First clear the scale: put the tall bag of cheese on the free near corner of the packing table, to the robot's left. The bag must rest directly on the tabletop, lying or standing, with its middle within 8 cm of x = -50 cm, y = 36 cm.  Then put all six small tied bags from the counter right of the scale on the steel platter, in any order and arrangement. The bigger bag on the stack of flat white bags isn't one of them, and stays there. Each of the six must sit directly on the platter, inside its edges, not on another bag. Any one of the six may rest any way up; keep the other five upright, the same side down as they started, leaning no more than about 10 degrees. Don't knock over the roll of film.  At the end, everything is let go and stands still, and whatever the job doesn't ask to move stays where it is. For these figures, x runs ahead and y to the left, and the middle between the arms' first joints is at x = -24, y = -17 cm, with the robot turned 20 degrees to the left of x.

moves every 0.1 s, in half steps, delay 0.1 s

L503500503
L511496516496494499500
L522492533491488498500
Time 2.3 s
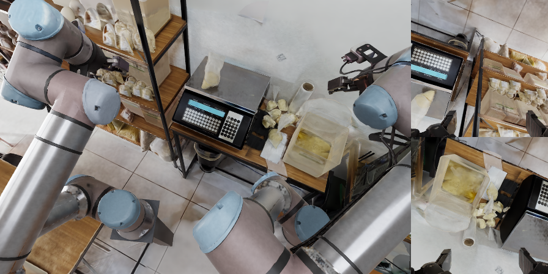C562 R612638367505588547400501508088 L430637383505588547400501507088

L539488558487480499500
L556488582483472498500
L577488605480464501500
L599494626478458502500
L621502645476450504500
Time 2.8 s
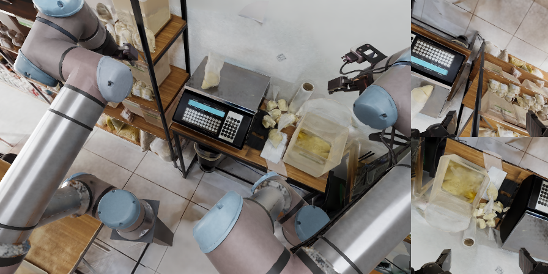C562 R612638367505588547400501508088 L437636392500591541400502496088

L643516660477446508500
L666532668478442512500
L686552671482440517500
L648546629487454514500
L659562624490452517500
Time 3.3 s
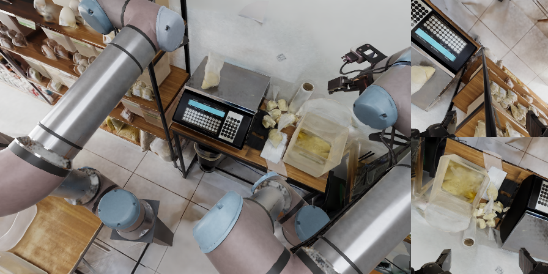C562 R612638367505588547400501508088 L458638416486595528405496468088

L672578621495452520500
L693598621498448523500
L656582594499460519500
L665598587502460522500
L667610579504462524500
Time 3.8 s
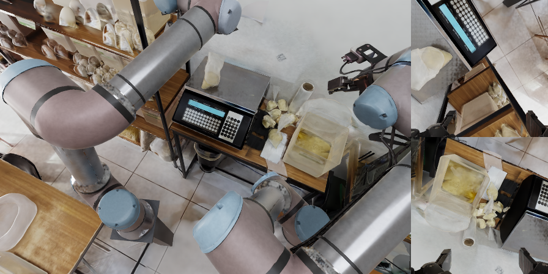C562 R612638367505588547400501508088 L483649434471594519417486446088

L678624573509460525500
L678632565511462526500
L668632553513466523500
L646622541514470521500
L620604527511478518500
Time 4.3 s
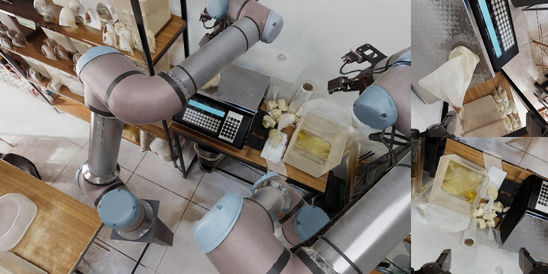C562 R612638367505588547400501508088 L511669445455588516433478429088

L586578518510484514500
L555552510507490509500
L533530506504494505500
L518516503
L509508502
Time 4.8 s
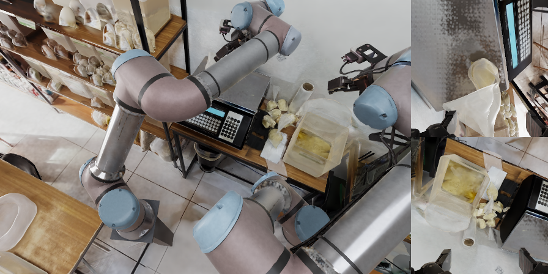C562 R612638367505588547400501508088 L521678447449585516439478424088

L504504501
hold
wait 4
L499508504500494500500
L496516509500486500500
L493524512500484500500
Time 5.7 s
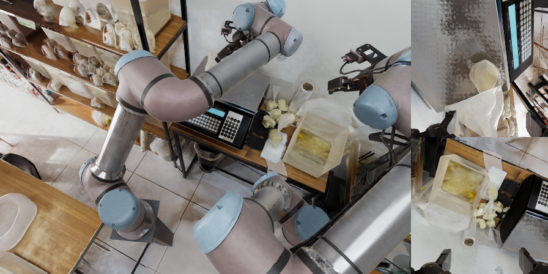C562 R612638367505588547400501508088 L522679447449584515440478423088

L489530513500482500500
L485532512500486500500
L482534511500488500500
L480534510500492500500
L479534508
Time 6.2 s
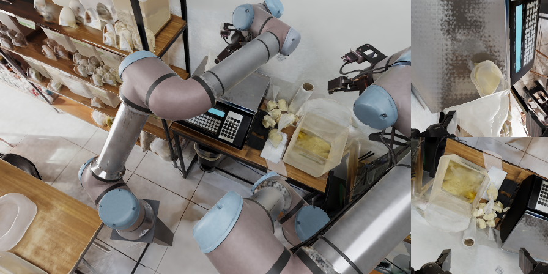C562 R612638367505588547400501508088 L521683449448584512446478419088

L479536506
L478536504
L478532504
L480526503
L484516502500500500460
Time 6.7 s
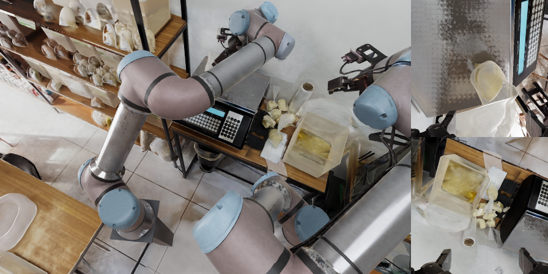C562 R612638367505588547400501508088 L518689450447584511448477418088

L488510501500500500460
L492504500500500500460
L494500500
L496498501502500499460
L496496501502500499460
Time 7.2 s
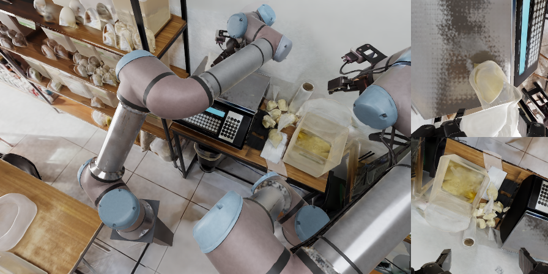C562 R612638367505588547400501508088 L517691450447584510448477418060

L496496501502500499460
L498496501500500500460
L498498501500500500460
L500498500500500500465
L500488500500500500479
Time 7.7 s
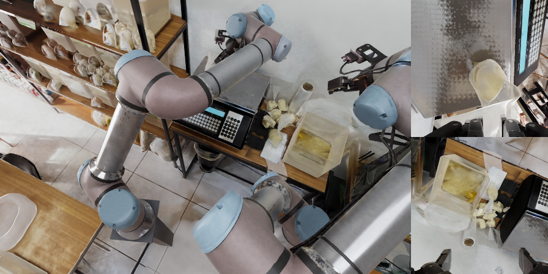C562 R612638367505588547400501508088 L516691450447584511447478418016

L502478499500500500490
L497448490500500500493
L492422479500500500495
L477404446
L464394414
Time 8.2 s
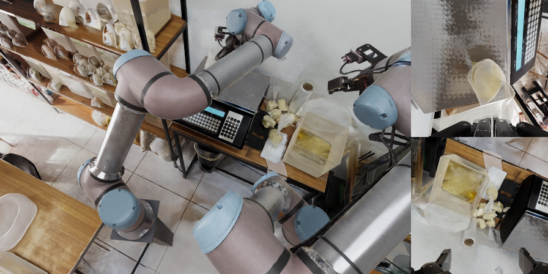C562 R612638367505588547400501508088 L515686449447584511448478418004

L452392387
L443394366
L456420394
L453422389
L452420385
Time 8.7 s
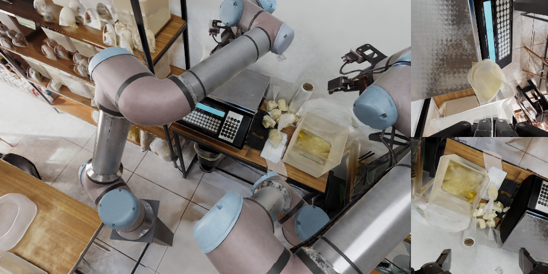C562 R612638367505588547400501508088 L509670434447584511448478418003

L444412372
L440404363
L437400355
L453424389
L452424387
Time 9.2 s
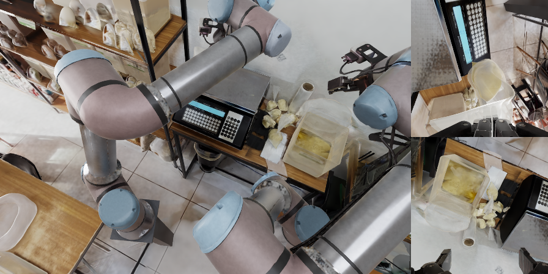C562 R612638367505588547400501508088 L499654413447584511448478418003

L450422385
L444414372
L440404363
L438400357
L451424389
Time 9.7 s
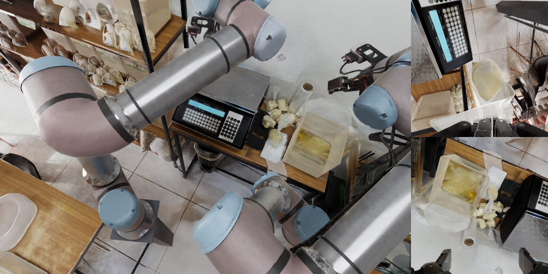C562 R612638367505588547400501508088 L492643397447584511448478418003

L467450424
L481472455
L492488477
L497496488
L500500494
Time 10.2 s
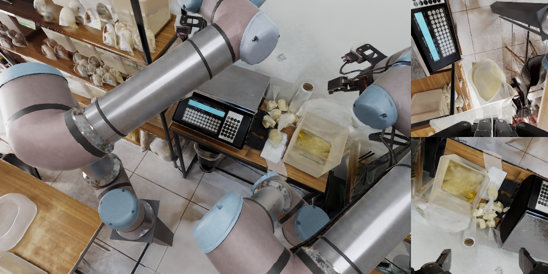C562 R612638367505588547400501508088 L487635386447584511447478418003

hold
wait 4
L495502505
L476508511500494500497
L448516521500486500497
L410528529500474500497
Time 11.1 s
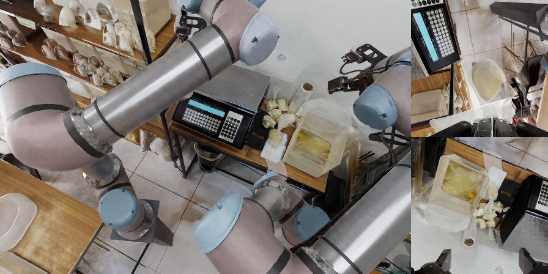C562 R612638367505588547400501508088 L486635386447584511448478418003

L370538534500462500497
L331550534499452498497
L294560530499442498497
L260572518499432498497
L307558507502446499497
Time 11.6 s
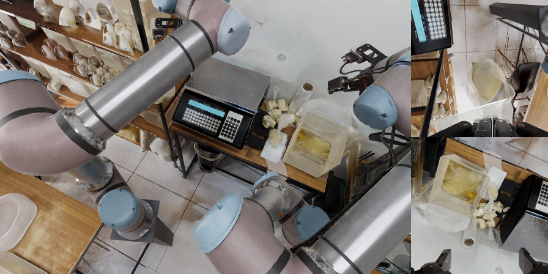C562 R612638367505588547400501508088 L466642391446584499466477409003

L286564490502440499497
L265574469502432499497
L309560470500444500497
L282572446500436500497
L263582416500428500497
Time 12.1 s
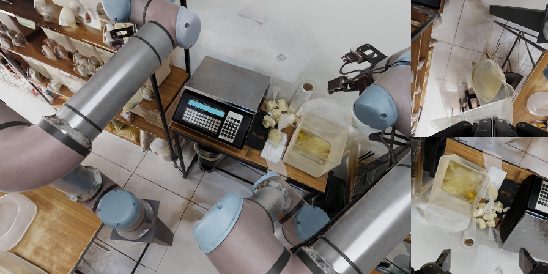C562 R612638367505588547400501508088 L433652389449584482497478403003

L309566424500440500497
L288578392500430500497
L281588359502422499497
L325572378502438499497
L318582343502428499497
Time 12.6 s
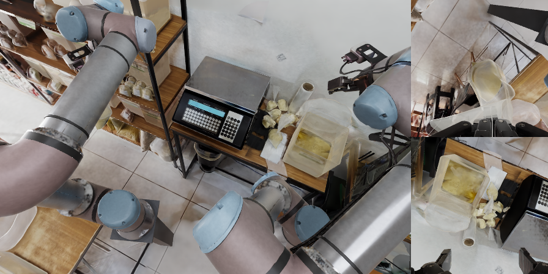C562 R612638367505588547400501508088 L401663376458584466531477408003

L321592311500422500497
L361574343500438500497
L365584311500430500497
L379590285500424500497
L408572324500438500497
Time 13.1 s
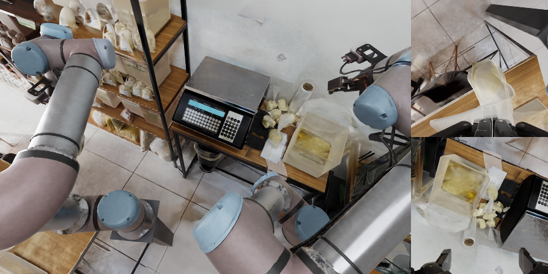C562 R612638367505588547400501508088 L376676351473584453561477424003

L420580298500432500497
L438584283500430500497
L453592262501424502497
L470572309501440502497
L489572308501440502497
